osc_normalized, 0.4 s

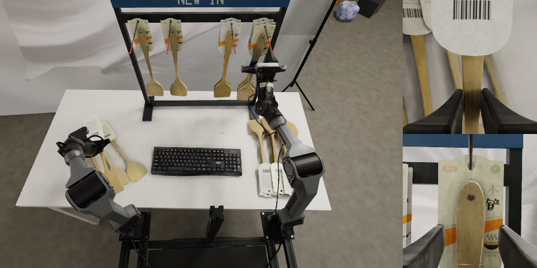R 551 -211 461, 94 1 35, 1 -100 1, 49. L 294 479 138, 42 3 -91, 42 -89 16, 17. Camera -146 24 1016, 51 0 -86, 0 -100 0

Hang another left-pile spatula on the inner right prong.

[-0.265, 0.078, 0.012, 0.117, 0.051, 0.239, 0.01, -0.004, -0.293, 0.184, -0.106, -0.197, -0.152, 1.00]
